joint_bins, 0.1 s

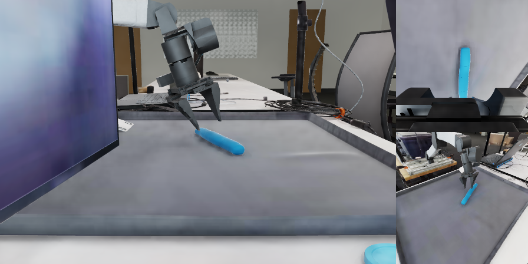R joints 3 150 144 -65 -2 -107, 592 -8 57, 33 5 -94, 88 34 33, 51. Camera 572 -838 193, 0 98 -19, 100 0 0

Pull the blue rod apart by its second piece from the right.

128 130 128 130 127 128 177
